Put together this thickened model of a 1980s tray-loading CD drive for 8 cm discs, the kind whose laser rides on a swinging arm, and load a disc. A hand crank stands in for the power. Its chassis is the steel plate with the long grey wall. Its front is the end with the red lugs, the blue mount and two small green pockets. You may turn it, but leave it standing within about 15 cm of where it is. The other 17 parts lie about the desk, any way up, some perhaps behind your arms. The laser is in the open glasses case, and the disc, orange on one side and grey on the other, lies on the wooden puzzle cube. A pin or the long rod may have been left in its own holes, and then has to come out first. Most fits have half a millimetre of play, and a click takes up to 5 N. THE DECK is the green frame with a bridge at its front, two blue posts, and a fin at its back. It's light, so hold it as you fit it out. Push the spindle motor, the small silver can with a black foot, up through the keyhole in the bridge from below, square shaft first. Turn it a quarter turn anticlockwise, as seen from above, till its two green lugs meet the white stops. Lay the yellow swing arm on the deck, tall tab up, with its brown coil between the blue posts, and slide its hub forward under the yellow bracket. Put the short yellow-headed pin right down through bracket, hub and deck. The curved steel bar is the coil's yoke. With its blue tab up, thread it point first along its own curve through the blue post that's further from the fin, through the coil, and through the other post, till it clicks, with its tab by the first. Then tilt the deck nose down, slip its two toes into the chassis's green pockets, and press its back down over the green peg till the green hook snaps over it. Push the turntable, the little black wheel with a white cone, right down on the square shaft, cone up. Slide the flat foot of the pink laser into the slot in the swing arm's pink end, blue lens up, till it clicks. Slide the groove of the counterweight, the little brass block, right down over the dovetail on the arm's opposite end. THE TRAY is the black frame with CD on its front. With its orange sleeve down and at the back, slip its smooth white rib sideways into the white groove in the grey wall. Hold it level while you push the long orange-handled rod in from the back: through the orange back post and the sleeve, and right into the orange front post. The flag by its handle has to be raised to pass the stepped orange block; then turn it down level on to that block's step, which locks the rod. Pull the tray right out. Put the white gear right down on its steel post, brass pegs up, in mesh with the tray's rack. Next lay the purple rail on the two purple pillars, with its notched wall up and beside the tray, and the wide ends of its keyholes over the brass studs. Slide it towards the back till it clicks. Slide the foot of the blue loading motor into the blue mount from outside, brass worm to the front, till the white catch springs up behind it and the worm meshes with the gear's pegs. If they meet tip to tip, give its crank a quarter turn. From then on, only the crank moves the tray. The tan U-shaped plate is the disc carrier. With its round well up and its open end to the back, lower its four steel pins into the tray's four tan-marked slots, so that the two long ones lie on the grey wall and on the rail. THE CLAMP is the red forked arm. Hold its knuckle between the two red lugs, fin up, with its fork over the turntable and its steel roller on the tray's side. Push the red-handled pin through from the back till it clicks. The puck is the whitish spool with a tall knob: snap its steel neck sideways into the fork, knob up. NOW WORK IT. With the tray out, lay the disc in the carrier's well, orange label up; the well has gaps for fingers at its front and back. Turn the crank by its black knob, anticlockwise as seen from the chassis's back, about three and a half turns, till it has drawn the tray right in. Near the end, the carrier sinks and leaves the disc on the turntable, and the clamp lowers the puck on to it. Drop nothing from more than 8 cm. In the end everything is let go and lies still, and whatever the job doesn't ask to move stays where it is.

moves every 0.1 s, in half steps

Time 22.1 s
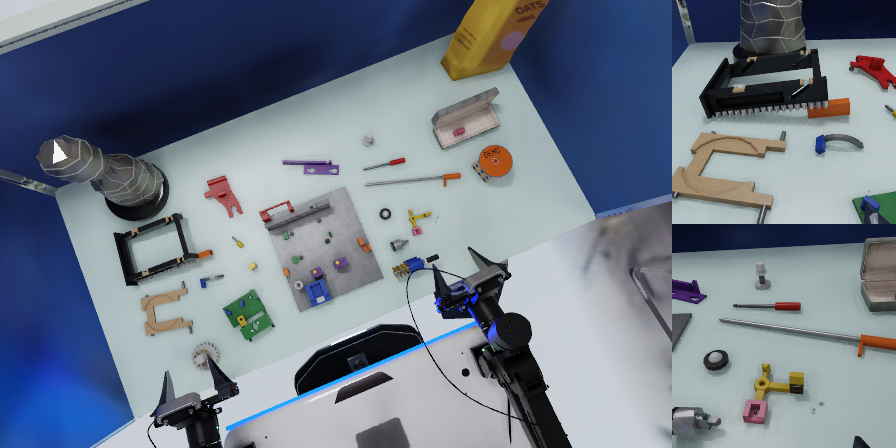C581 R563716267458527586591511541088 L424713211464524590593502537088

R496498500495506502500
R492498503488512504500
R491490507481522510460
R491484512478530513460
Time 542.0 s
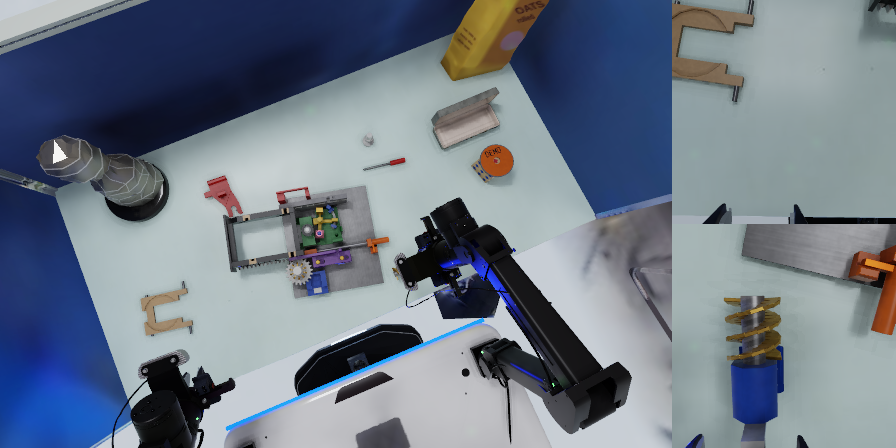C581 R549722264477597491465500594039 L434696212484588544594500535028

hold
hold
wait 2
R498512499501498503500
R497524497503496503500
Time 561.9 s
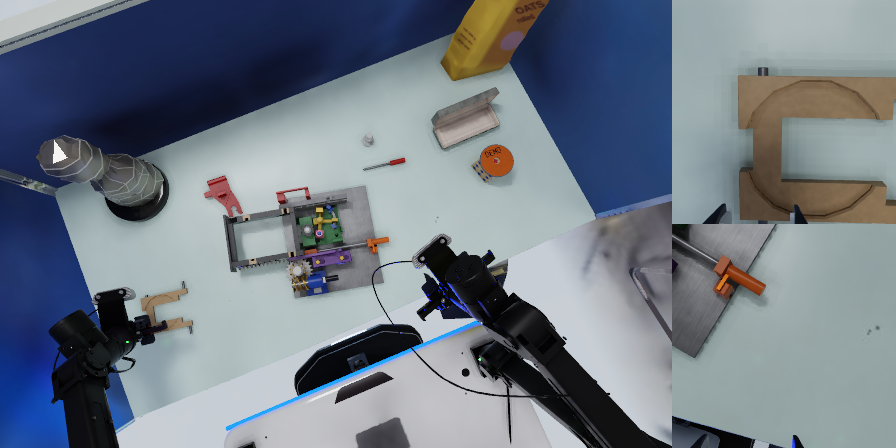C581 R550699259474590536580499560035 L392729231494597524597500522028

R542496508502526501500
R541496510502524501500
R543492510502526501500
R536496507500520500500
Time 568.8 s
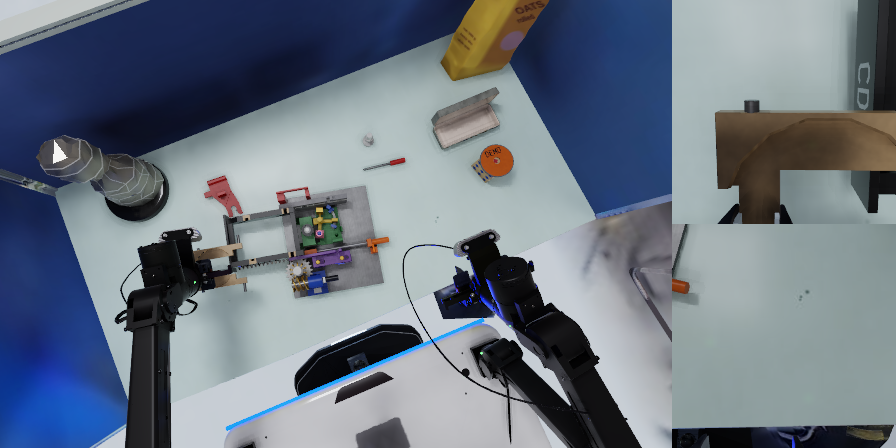C581 R564696261483588544593500536035 L428718260497597526599498517017

L539496532
L558498544
L541496527
L533496526
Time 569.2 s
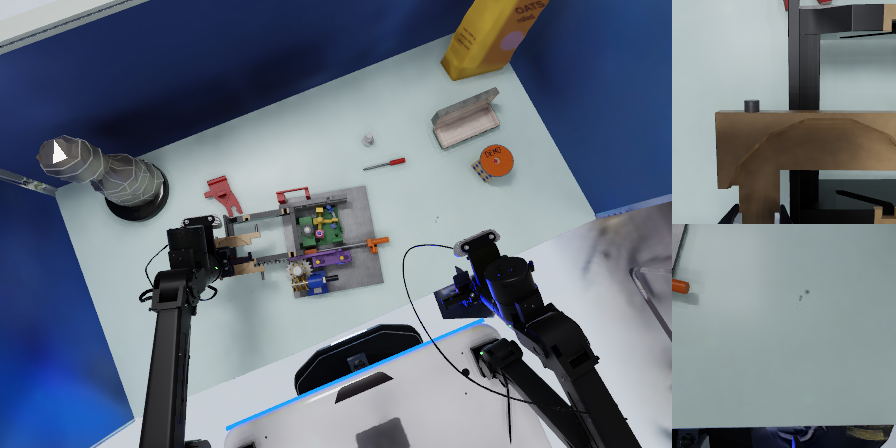C581 R564696261483588544593500536035 L437719267497597526599499516017

L537496532
L548498536501498503490
L543496527
L525494523
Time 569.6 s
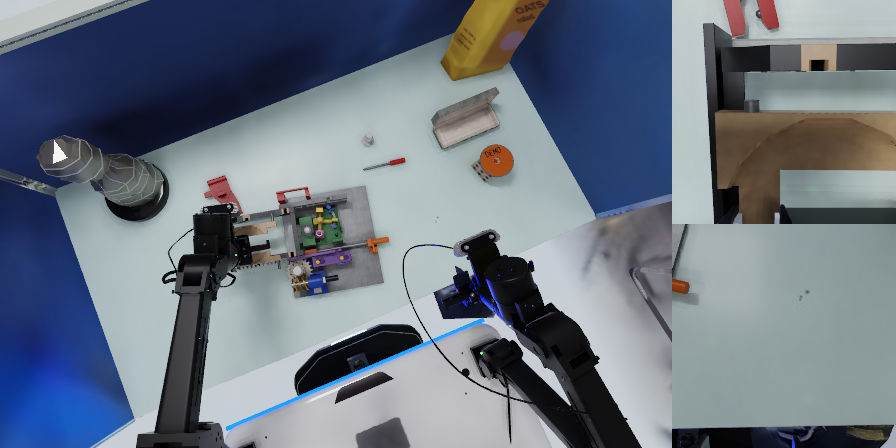C581 R564696261483588544593500536035 L446719273497597526599499516017

L518494520
L514496514
L513496511
L509494510501500503490
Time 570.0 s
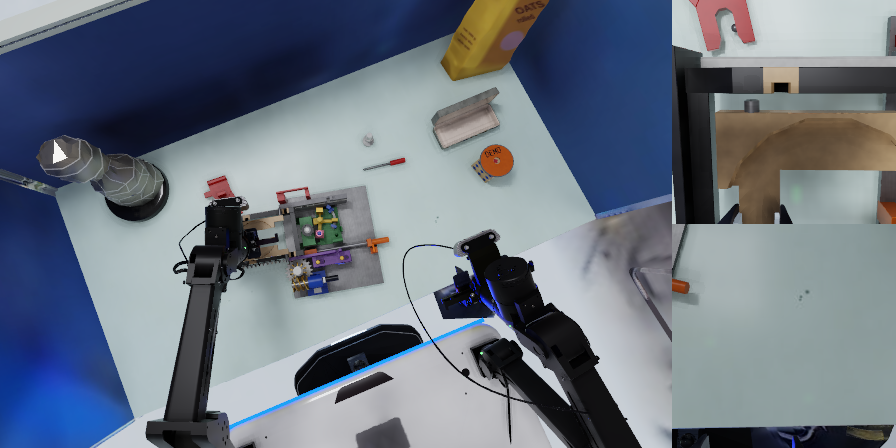C581 R564696261483588544593500536035 L450720276497597526599499516017

L505492508
L505492508
L507492509
L506494507
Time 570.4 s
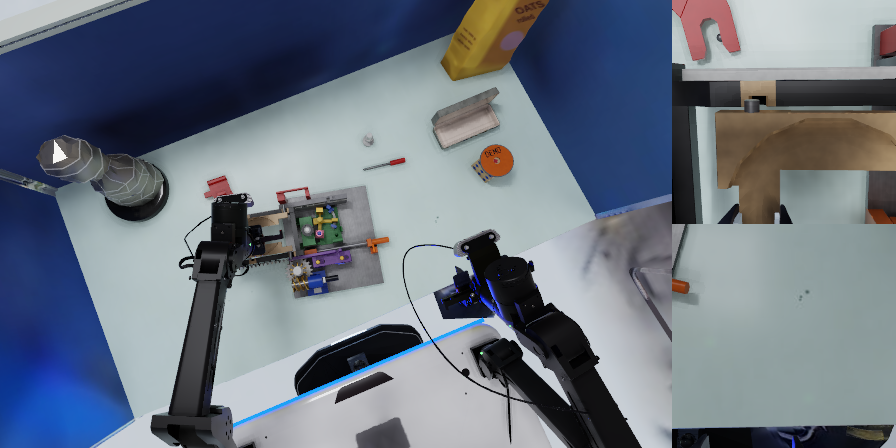C581 R564696261483588544593500536035 L452720278497597526599499515017

L503494503
L497492501
L493492502
L494492500
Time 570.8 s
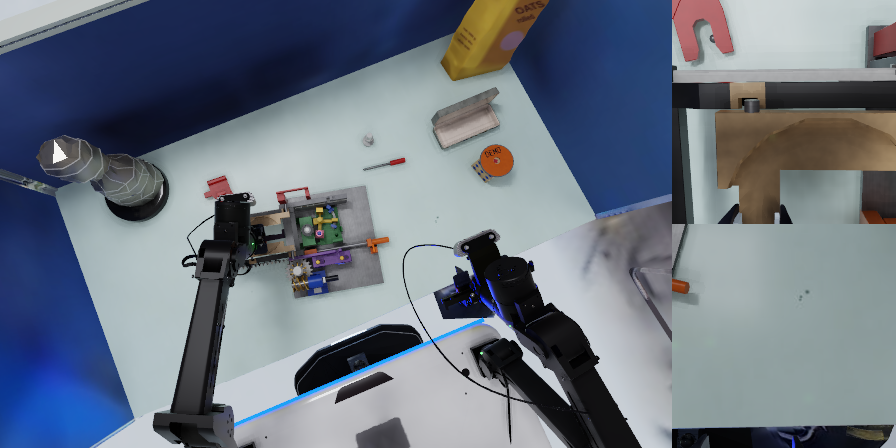C581 R564696261483588544593500536035 L453720278497597526599499515017

L494492500
L494492500
L494492500
L496494500
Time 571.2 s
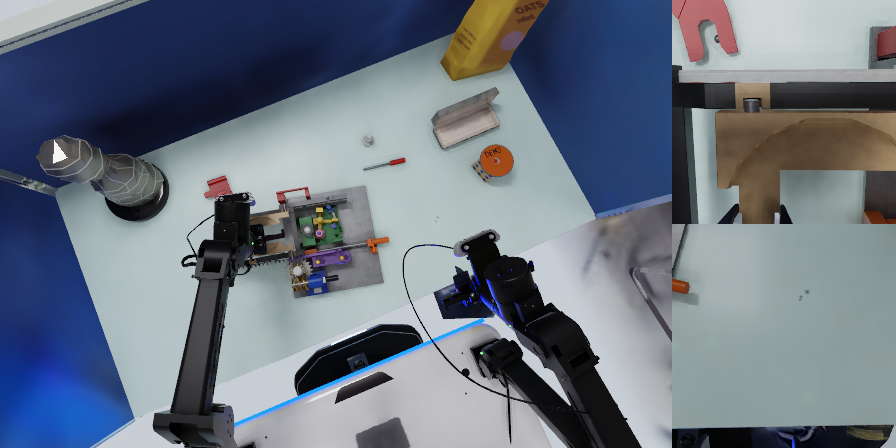C581 R564696261483588544593500536035 L452720278496597526599500516017

L497494501
L497496501
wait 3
L501504498499500497490
L499510497498500495490
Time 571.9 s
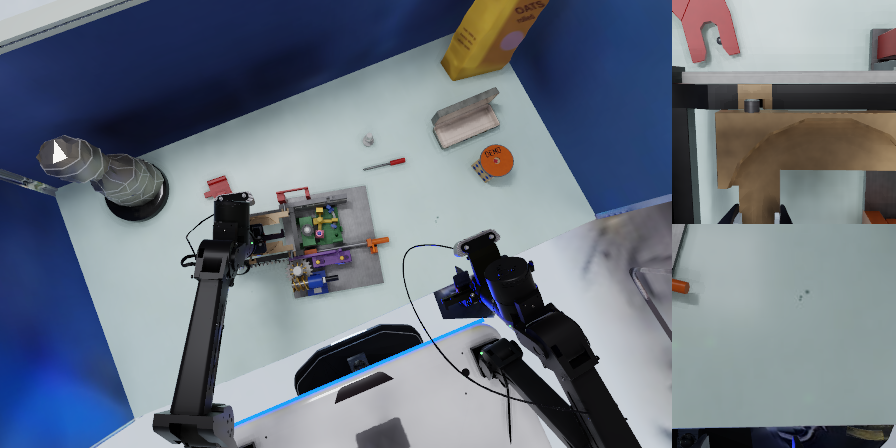C581 R564696261483588544593500536035 L452720278496597526599500516017

L500516496498498493490
L501516496498500493490
L504508501
L505500504
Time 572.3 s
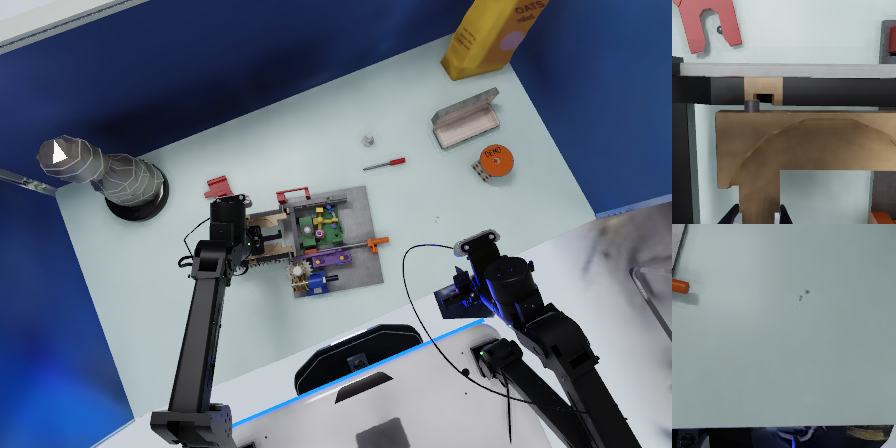C581 R564696261483588544593500536035 L451722277498597524598498517017

L506500502
L504500501
L504500501
L504500501
hold
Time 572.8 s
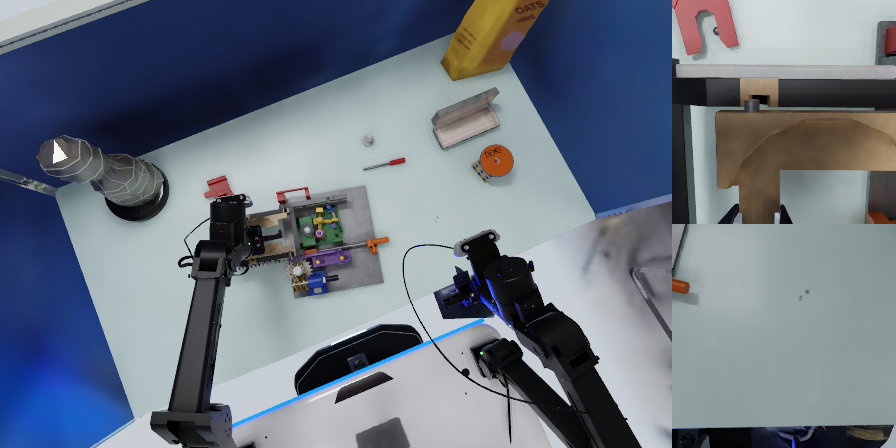C581 R564696261483588544593500536035 L452722277499597525598497517017

L502506501
L502512501
L502514501
L502508501
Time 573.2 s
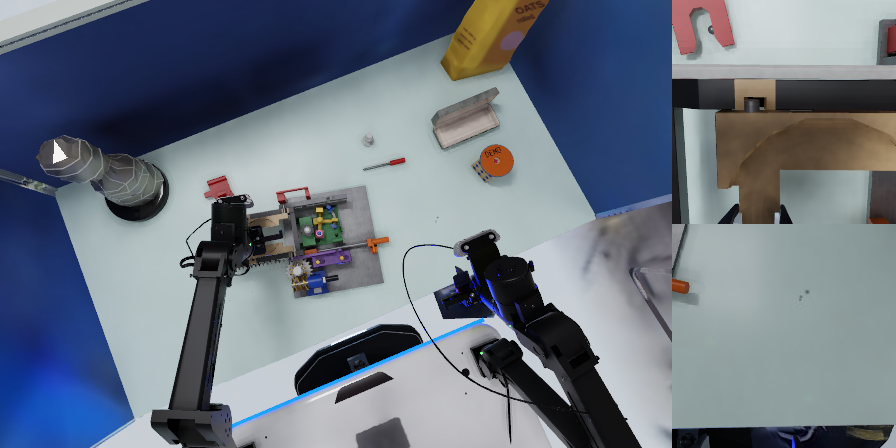C581 R564696261483588544593500536035 L452724278499597525598496517017

L500504500
hold
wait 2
L500506500
L500512500
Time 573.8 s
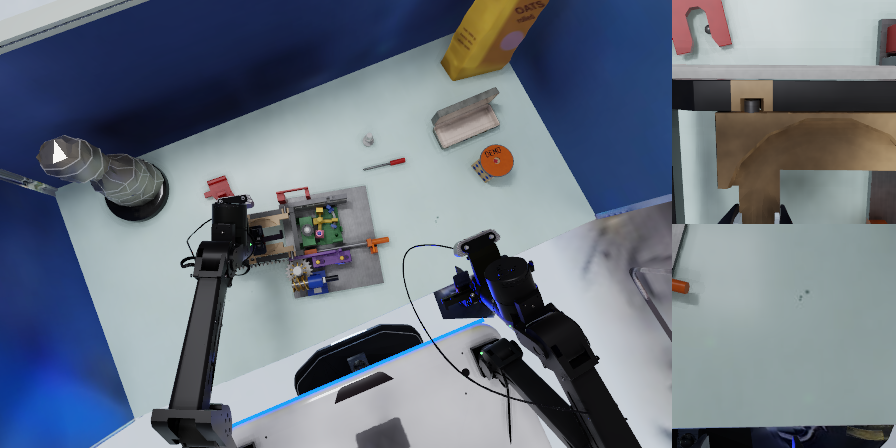C581 R564696261483588544593500536035 L452725278500597525598496517017

L500512500
L500508500
L498506499
L498506499
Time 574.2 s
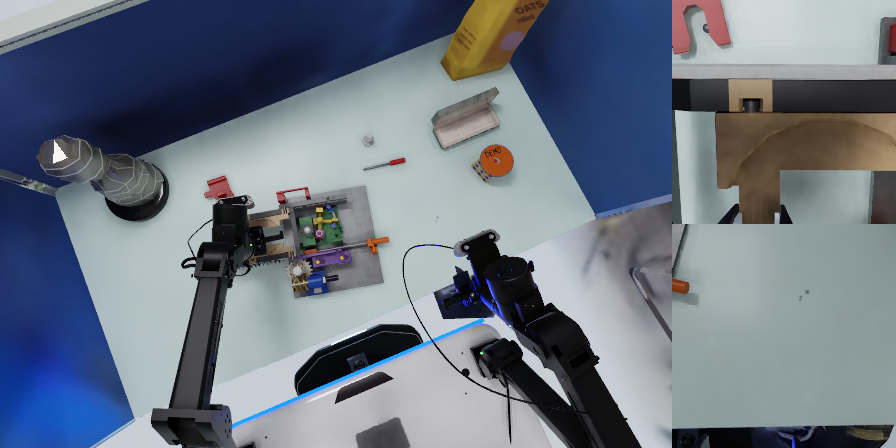C581 R564696261483588544593500536035 L452725277500597525598496517017

L500506500
L500504500
L499504497
L499504497
L498504499
L498504499
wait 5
L500502500
L500500500
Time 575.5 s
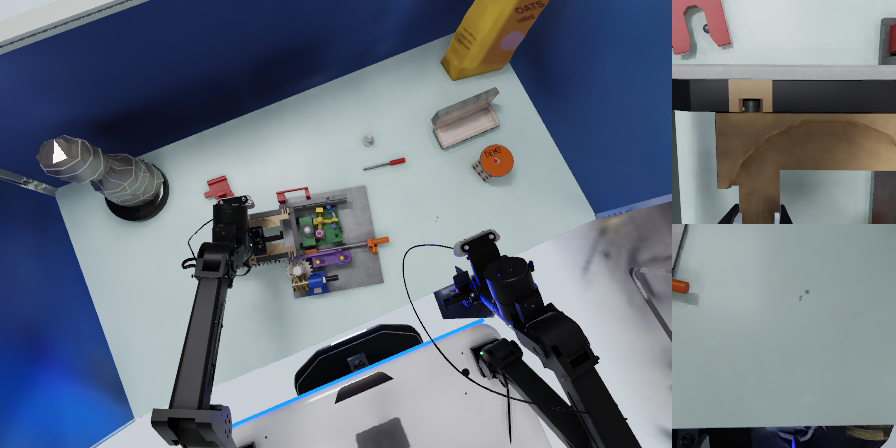C581 R564696261483588544593500536035 L452726278499597526598496517017

hold
hold
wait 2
L501500498500500500514
L501500498500500500506
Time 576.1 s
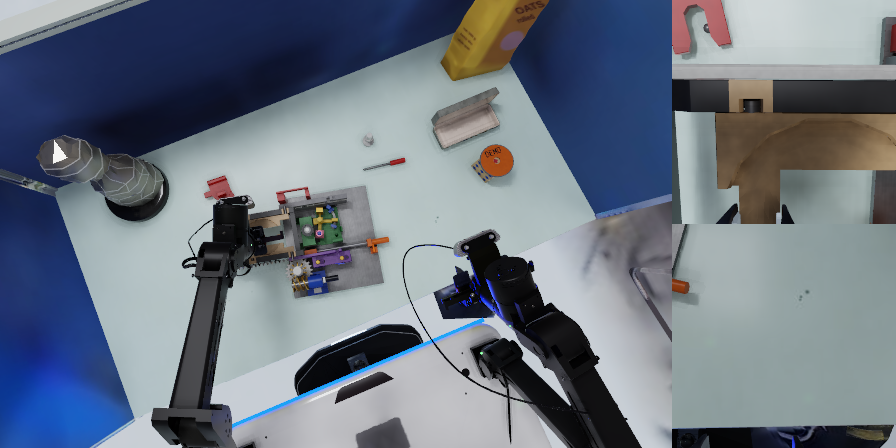C581 R564696261483588544593500536035 L452726277499597525599497517022

hold
L504494501
L504494501
L504494501
L504494501
L503486499
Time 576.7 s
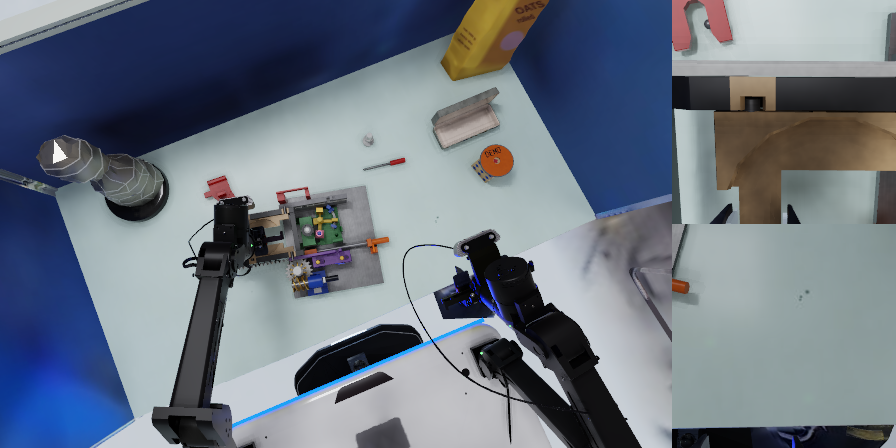C581 R564696261483588544593500536035 L452726277499597524599497517023

L501478496
L501460492
L502446488
L501442486
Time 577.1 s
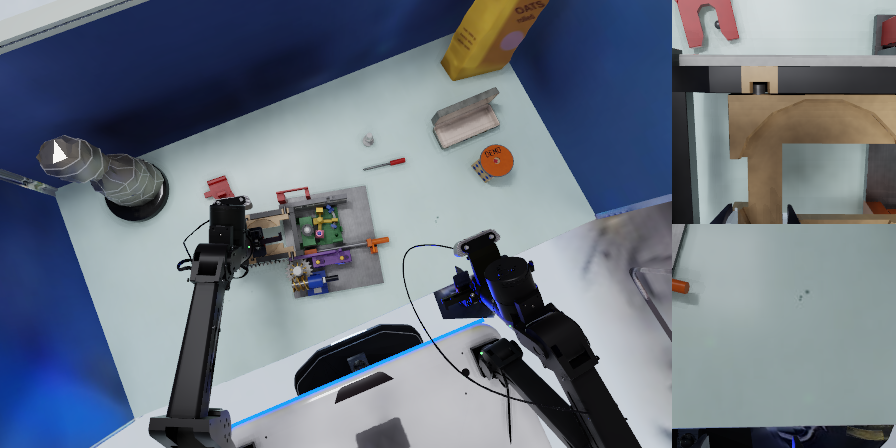C581 R564696261483588544593500536035 L452719276499597525599497517023

L501446486
L502468490
L503486493
L501496496
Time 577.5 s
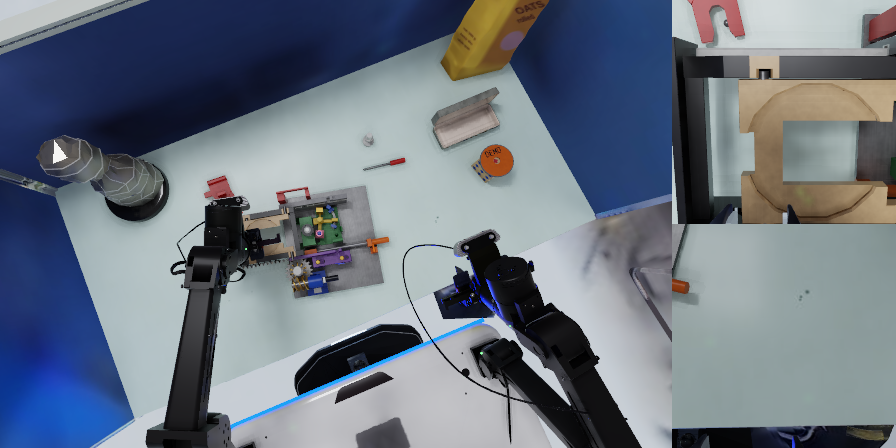C581 R564696261483588544593500536035 L452714274499597525599497517023

hold
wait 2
L490494515505496504509
L479492531510494508509
L464496553516488515506
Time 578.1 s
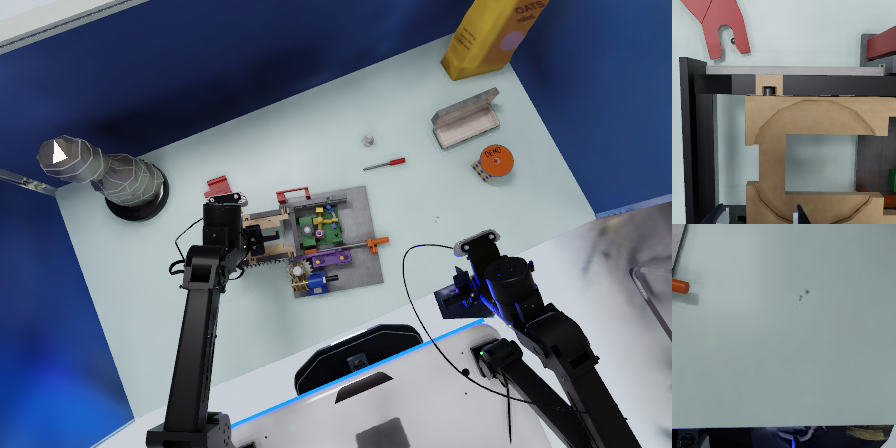C581 R564696261483588544593500536035 L451712278496596529598498518031

L455506566516486519500
L463508552513488516500
L461518549513488516500
L459526557515486517500
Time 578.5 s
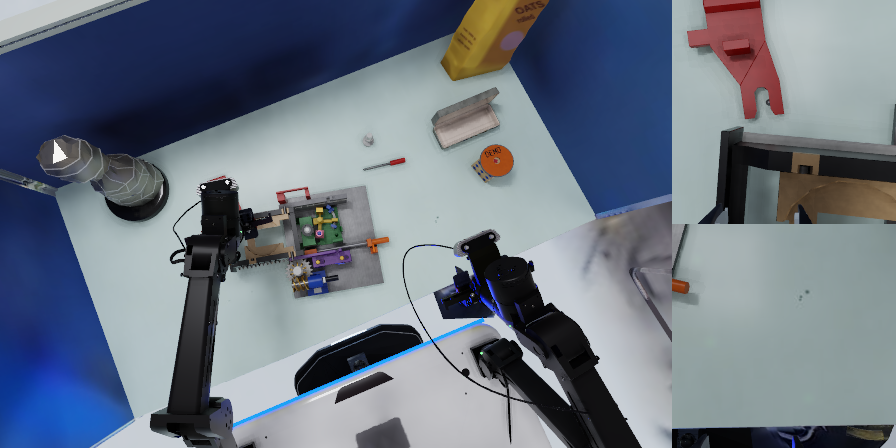C581 R564696261483588544593500536035 L444714287485592537597506525032

L467524547512488513500
L470528540513490511500
L470528540513490511500
L469534541513490511500
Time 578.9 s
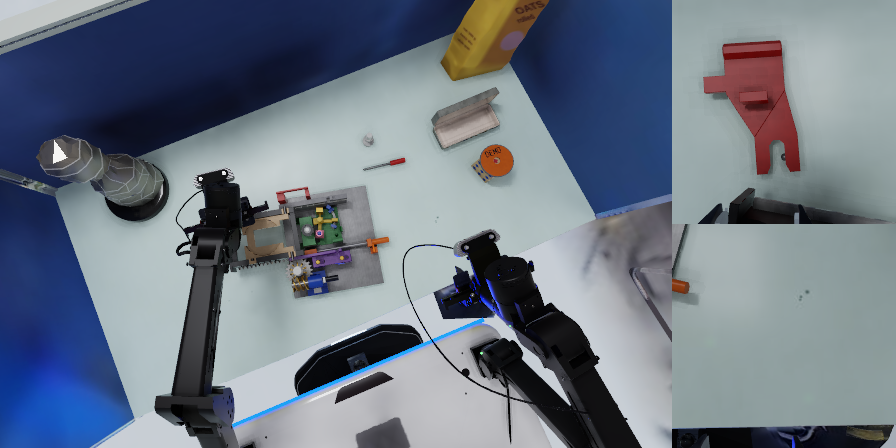C581 R564696261483588544593500536035 L440719294477588542595510530032

L475532531509492510500
L479524526508492507500
L481520521506494507500
L483520517504494506500
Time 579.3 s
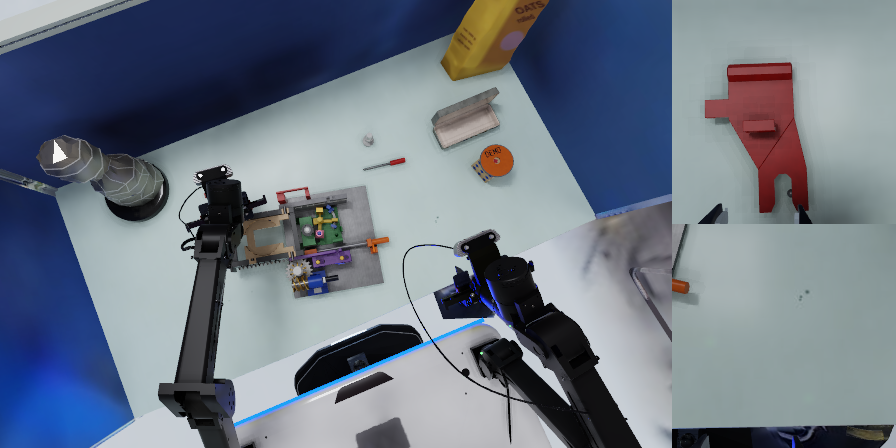C581 R564696261483588544593500536035 L438723298474586544594512533032

L485516518506494507500
L485518516504494506500
L484516513504496506500
L484516513504496506500
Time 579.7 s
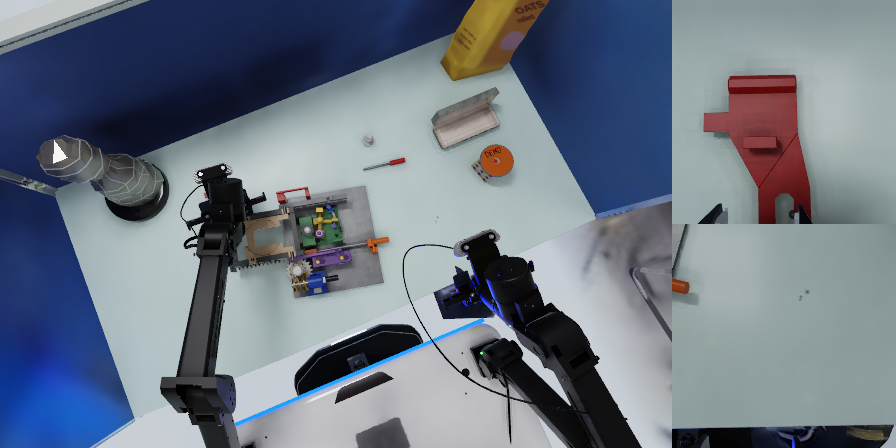C581 R564696261483588544593500536035 L436725300471584546593513535032

L486514514504496506500
L488512508502496505500
L490508505
L490504503
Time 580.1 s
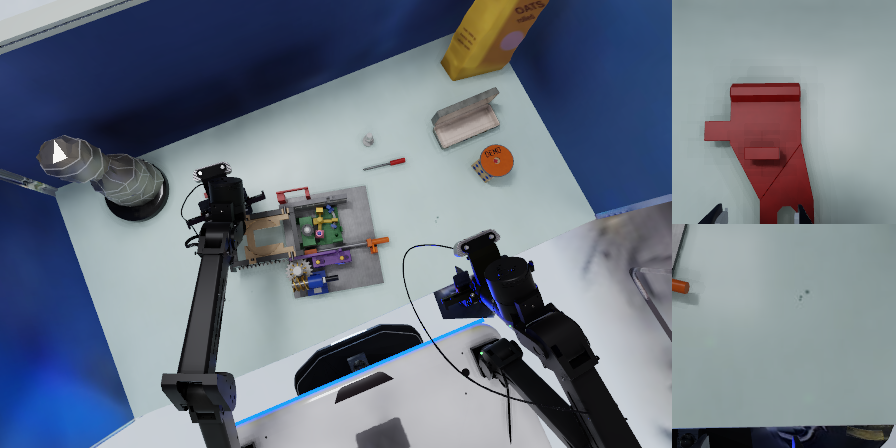C581 R564696261483588544593500536035 L436726301469583547592514536032

L492504503
L492504503
L492504503
L495504502
L497502503
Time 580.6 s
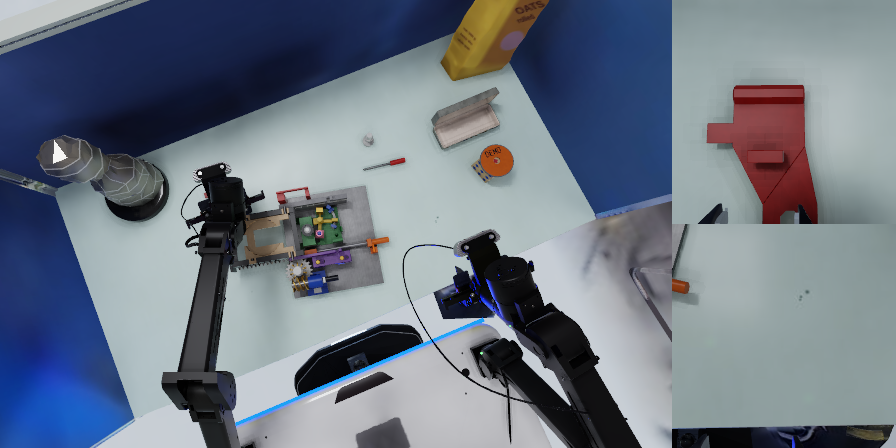C581 R564696261483588544593500536035 L435727301468583547592515537032

hold
hold
hold
hold
L496510505
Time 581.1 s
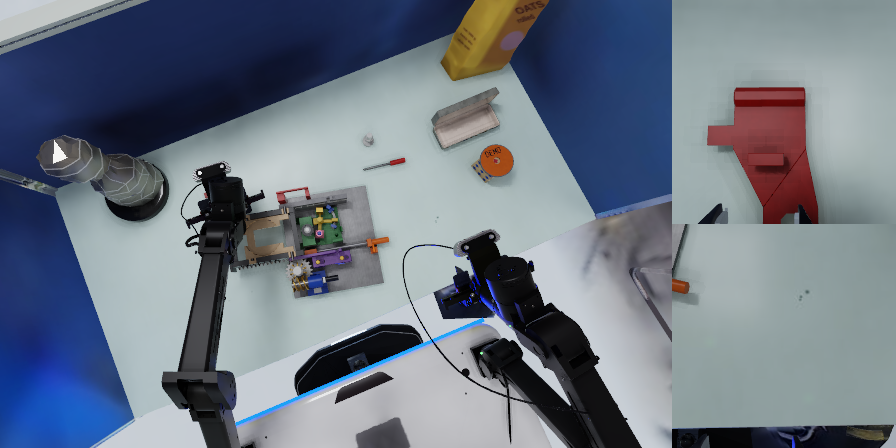C581 R564696261483588544593500536035 L435727302468582547592515537032

L492520510
L488532515
L487532516
L492524514
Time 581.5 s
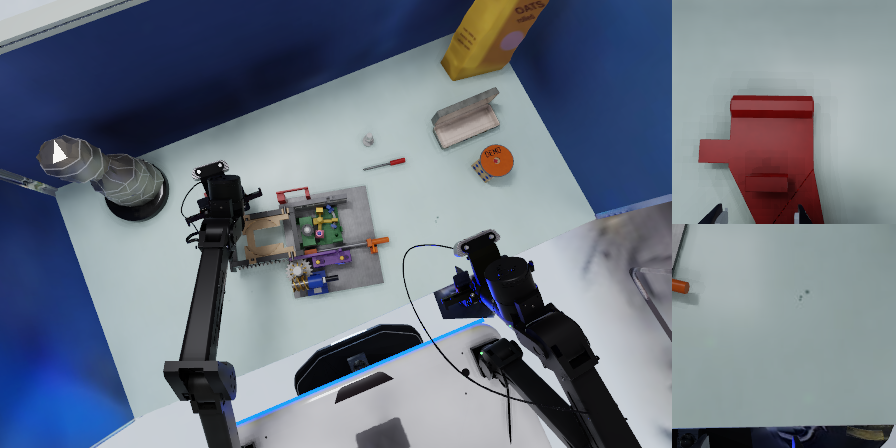C581 R564696261483588544593500536035 L432732304467582546591515538032

L496518511
L498514512502502501500
L498514510
L498514510
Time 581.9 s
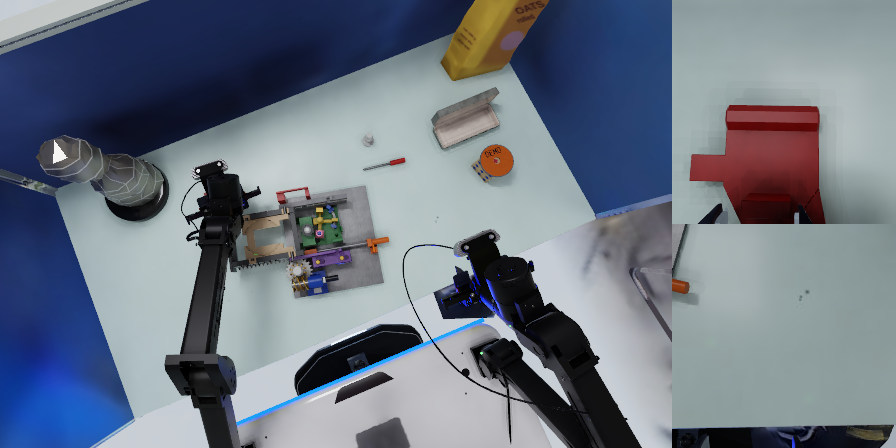C581 R564696261483588544593500536035 L431735305467582546591515539032

L496512509
L496512509
L497512507
L500508506
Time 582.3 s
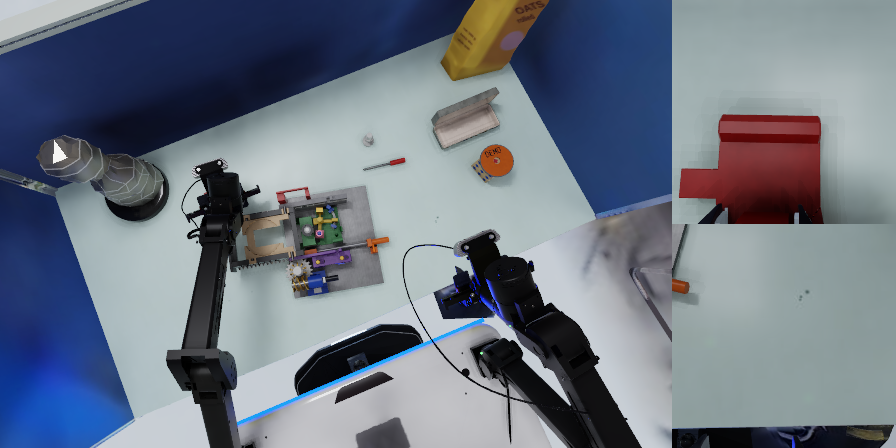C581 R564696261483588544593500536035 L430738307466582546591516539032

L503502503
hold
L502500501498502499469
L502500501498502499469
